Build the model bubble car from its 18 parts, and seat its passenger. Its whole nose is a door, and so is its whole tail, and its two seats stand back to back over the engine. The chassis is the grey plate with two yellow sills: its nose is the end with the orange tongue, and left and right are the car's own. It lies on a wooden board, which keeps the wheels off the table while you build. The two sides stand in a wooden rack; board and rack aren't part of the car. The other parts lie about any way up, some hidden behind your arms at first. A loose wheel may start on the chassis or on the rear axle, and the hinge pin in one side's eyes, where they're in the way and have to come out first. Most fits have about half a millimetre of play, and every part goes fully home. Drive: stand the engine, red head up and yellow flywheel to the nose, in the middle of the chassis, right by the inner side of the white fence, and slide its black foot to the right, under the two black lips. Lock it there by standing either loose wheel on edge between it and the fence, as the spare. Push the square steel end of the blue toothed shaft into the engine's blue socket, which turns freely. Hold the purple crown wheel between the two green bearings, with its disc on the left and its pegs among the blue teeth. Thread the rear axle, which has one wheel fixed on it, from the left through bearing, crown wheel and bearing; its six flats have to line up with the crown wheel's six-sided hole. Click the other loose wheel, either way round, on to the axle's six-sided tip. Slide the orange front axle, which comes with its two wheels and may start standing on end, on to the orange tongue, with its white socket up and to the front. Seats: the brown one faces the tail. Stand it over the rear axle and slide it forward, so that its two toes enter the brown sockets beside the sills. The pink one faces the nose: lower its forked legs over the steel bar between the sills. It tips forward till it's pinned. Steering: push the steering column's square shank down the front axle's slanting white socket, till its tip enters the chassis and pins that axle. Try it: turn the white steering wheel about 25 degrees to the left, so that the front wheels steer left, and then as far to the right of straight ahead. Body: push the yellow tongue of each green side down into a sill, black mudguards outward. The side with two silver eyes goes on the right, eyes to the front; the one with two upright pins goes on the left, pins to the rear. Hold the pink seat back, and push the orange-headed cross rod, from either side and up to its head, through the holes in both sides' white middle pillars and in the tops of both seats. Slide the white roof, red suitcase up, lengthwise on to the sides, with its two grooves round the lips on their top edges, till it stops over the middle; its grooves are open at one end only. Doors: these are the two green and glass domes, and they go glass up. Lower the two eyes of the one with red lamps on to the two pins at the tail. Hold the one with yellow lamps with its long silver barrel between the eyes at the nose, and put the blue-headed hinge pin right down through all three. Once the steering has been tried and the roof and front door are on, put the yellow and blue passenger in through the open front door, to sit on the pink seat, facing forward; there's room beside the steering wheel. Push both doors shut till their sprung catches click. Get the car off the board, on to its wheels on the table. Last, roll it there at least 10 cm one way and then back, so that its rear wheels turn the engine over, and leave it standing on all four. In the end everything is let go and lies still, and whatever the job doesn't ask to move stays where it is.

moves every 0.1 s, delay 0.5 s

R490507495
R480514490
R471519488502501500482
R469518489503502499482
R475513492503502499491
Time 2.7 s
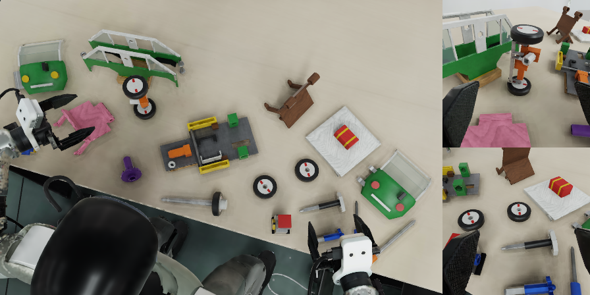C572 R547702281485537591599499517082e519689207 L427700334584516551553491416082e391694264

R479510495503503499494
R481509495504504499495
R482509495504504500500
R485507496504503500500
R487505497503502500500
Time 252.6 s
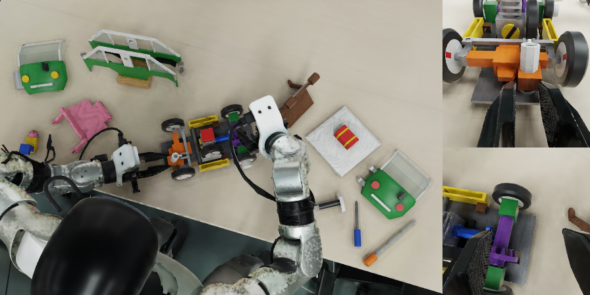C572 R511712333464569563588502548061e528685262 L467723314593526526527499404019e397678295

R512492501507487482500
R511492502507487482500
R512492502507487482500
R512491502508487482500
R513492503508488482500
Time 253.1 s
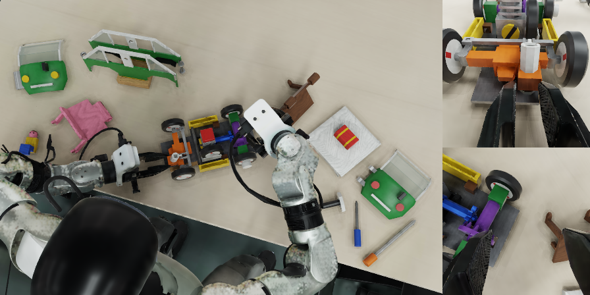C572 R515708332470572563573475564061e533679259 L467723314593526526527499404019e397678295

R513492503508488482500
R513492503507488482500
R514491503507488481500
R514491503507488481500
R514492502507488482500
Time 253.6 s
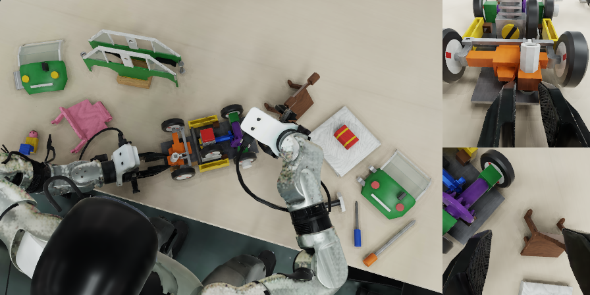C572 R519706332476573564548451573061e535675257 L467723314593526526527499404019e397678295

R514492502508488482500
R514491503508488482500
R514491503508488481500
R515491502507488482500
R515491501507488482500
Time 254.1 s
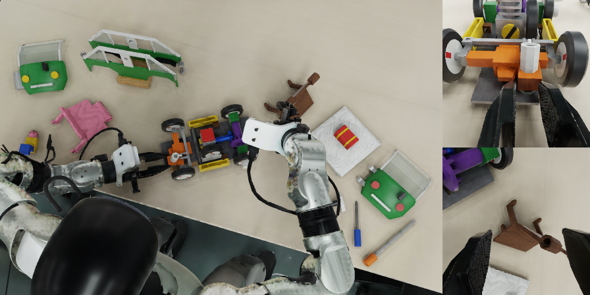C572 R523703332482572567517435574061e537672255 L467723314593526526527499404019e397678295

R515491501507488482500
R514491501507488482500
R514491501507489482500
R513492500508489482500
R510494500505493488500
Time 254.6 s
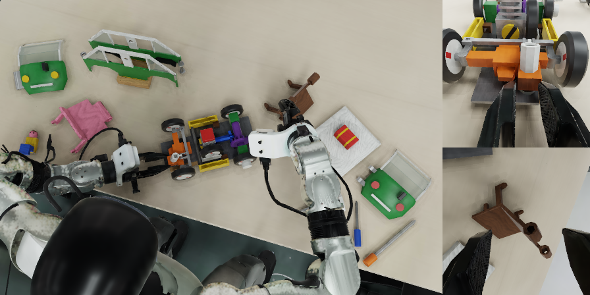C572 R527700333487569572482427566061e538669253 L467723314593525526527499404019e397678295

R507495501503498494500
R506496502
R506496502
R506496502
R506496502
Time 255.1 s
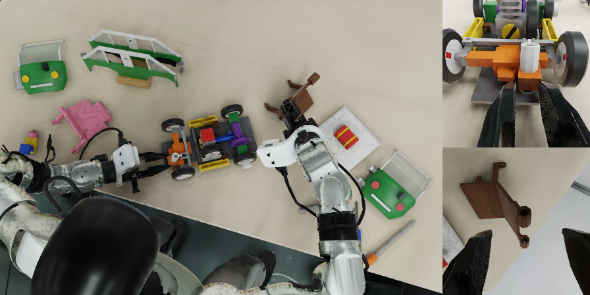C572 R531698333490564576451430552061e539666252 L467723314593525526527499404019e397678295

R505496501
R504497501
R503499500
hold
hold
hold
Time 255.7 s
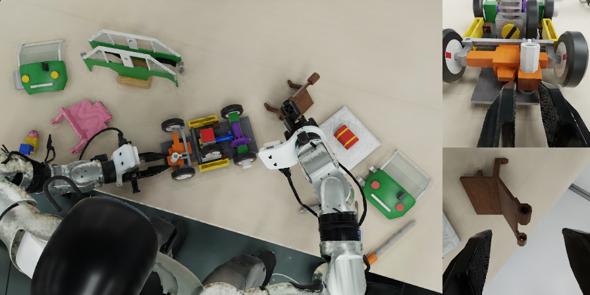C572 R531697333490564577448431551061e539666252 L467723314593525526527499404019e397678295

hold
R499506507500500499479
R499511513500500499479
R500511512500500499490
R500510510
R498509510
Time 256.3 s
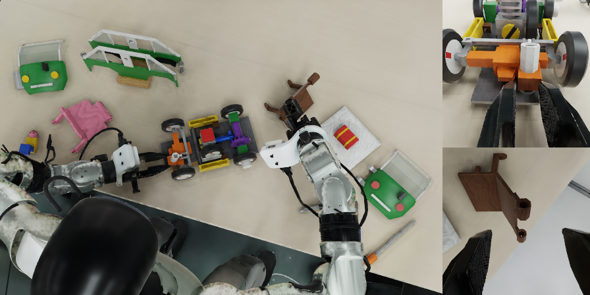C572 R532697333491563577448431550061e539666252 L467723314593525526527499404019e397678295

R497506508
R499506506
R498506506
R496506507
R497505507
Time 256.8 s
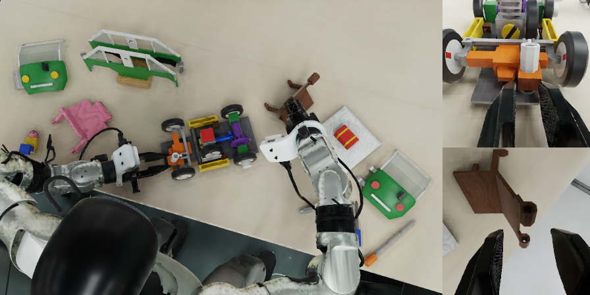C572 R532700337492563578449431551041e538668255 L467723314593525526527499404019e397678295

R497505507
R496506507
R497504505
R497502503500499499460
R497501502500498499460
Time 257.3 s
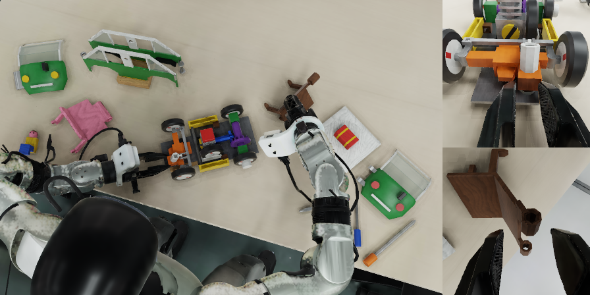C572 R533703340492563578449431551041e536669259 L467723314593525526527499404019e397678295

R496501502500498499475
R497504499498499499485
R497503499498499500485
R498504499498499500485
R498503499
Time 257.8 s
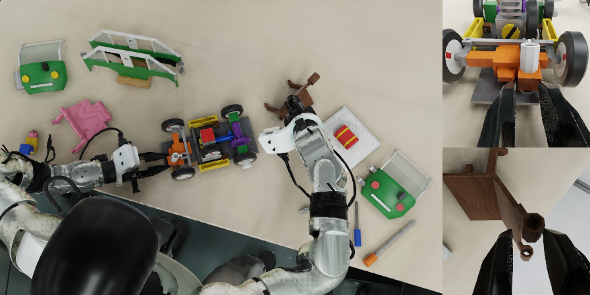C572 R532704342492562578449430550020e535670261 L467723314593525526527499404019e397678295

R497503499
R498503499
R499503499
R499502499
R499502499
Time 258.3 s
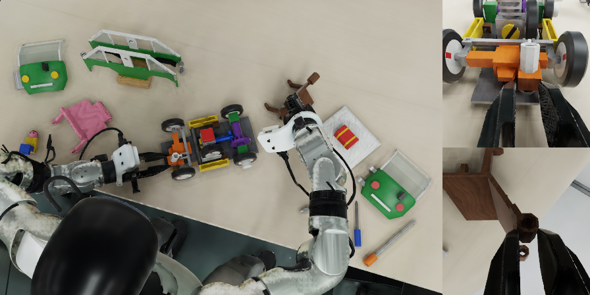C572 R532704343492562578448431549016e535670261 L467723314593525526527499404019e397678295

R499502499
R499502499
R499502499
R499502499
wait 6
R500494500
R500487500
R500481500
R502475501
R504477503504502500490
R504479506506502500490
R504480508507502501490
R506481508507503501490
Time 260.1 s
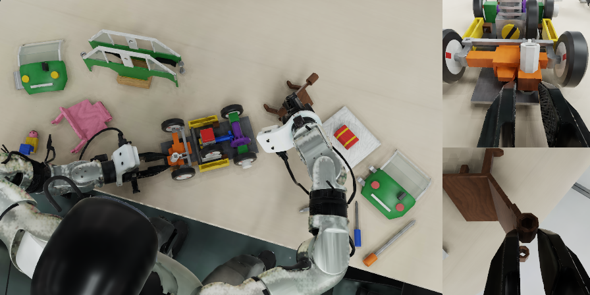C572 R531703342491564576447432551016e535669262 L467723314593525526527499404019e397678295

R506481508507503501490
R506480508507502501490
R503484506505501500490
R502489504503501500490
R502495502
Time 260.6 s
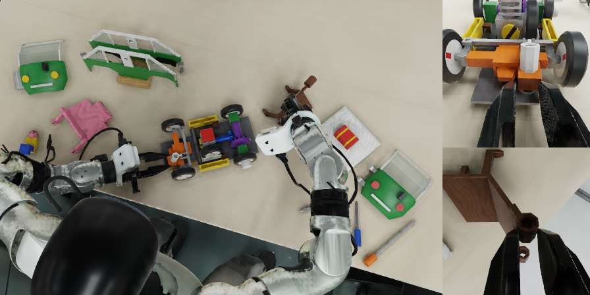C572 R530703341491567573446435553016e535668261 L467723314593525526527499404019e397678295

R501497501
hold
hold
hold
hold
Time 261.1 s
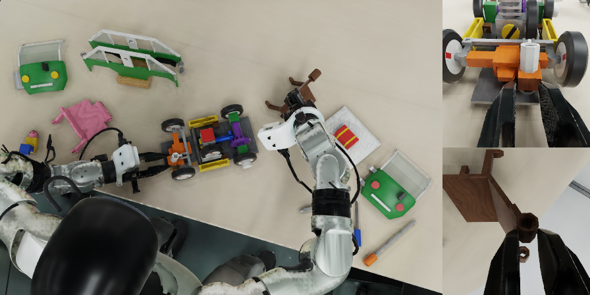C572 R531698342492563577447432551016e535667261 L467723314593525526527499404019e397678295

hold
R496494498499494495490
R493488495497488491490
R487486490495484487490
R483490486494483485490
R478489483494483485490
R473488483494482485490
R470489481494483486490
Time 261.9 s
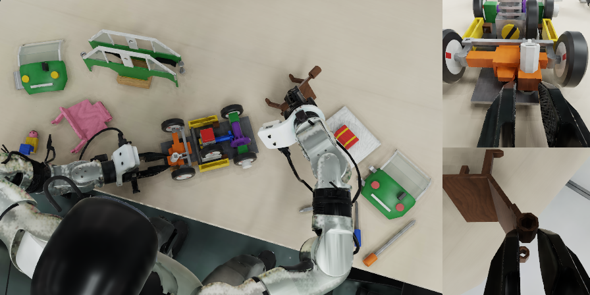C572 R531695343490563577444432548016e535665261 L467723314593525526527499404019e397678295

R468490479494483486490
R466492478494483487490
R466493478494482487490
R467495478493483486490
R468497478493483486490
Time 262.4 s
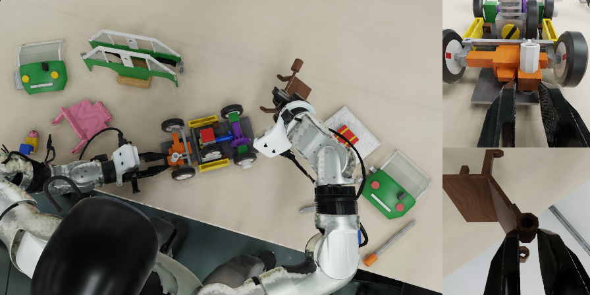C572 R522686337486569571421449534016e535658261 L467723314593525526527499404019e397678295

R469502479493483486490
R471506480493483487490
R475511482494483486490
R478514484494483486490
R484520487494485487490
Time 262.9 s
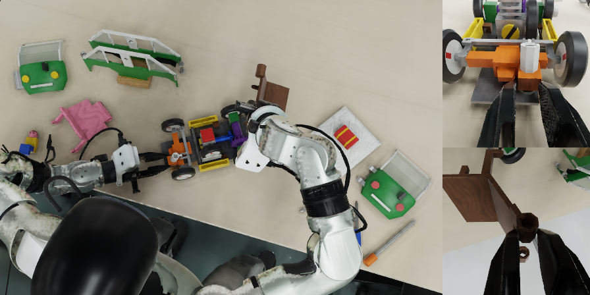C572 R508680329484576563406469514016e534652262 L467723314593525526527499404019e397678295

R490522491495488490490e495509511
R496521495496491491490e497511509
R498515498498494493490
R500511499500497495490
R502512500499498497490
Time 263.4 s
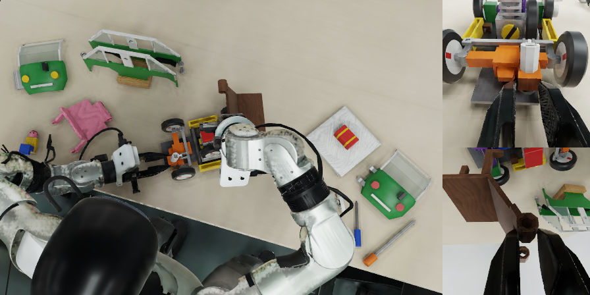C572 R496681321485583553401489489016e531649266 L467723314593525526527499404019e397678295

R501512500
R501511501
R501512500499499498490
R500511500
R500508500
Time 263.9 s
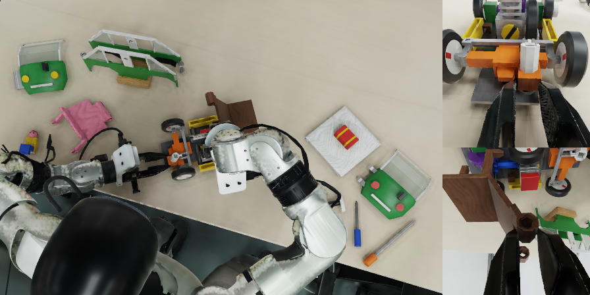C572 R493687319487587548402497478016e530652269 L467723314593525526527499404019e397678295

R500506501
R500504501
R500504501
R500504500
R500504500
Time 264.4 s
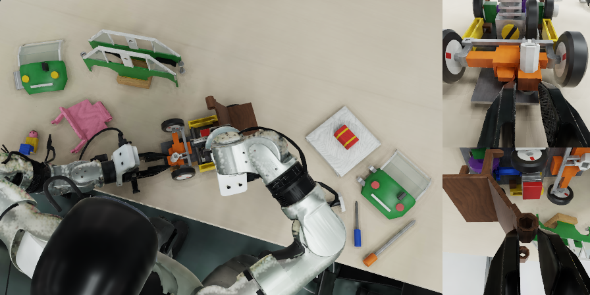C572 R493691319488587547403499477016e530654269 L467723314593525526527499404019e397678295

R500503500
hold
hold
hold
R500503501
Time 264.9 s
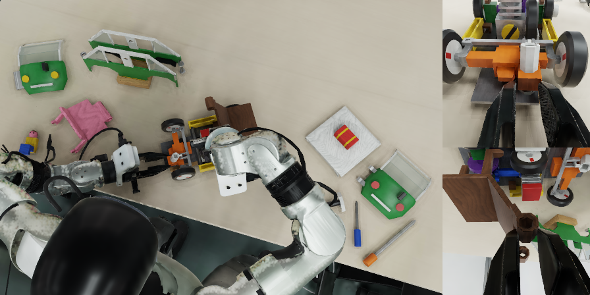C572 R493691319488587547403499477016e530654269 L467723314593525526527499404019e397678295

R500506502500499499490
R500508502
R500508501
R500506500
R500506501
R500507501
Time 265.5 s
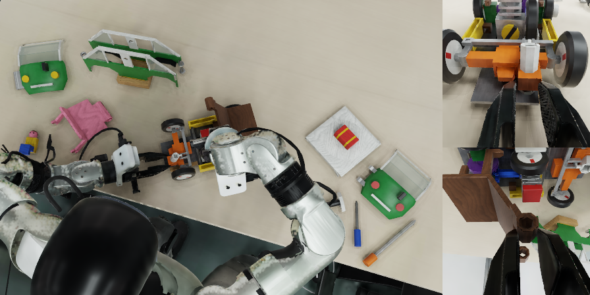C572 R493692319488587547403499476016e530655269 L467723314593525526527499404019e397678295

R500506501
R500502501
hold
hold
hold
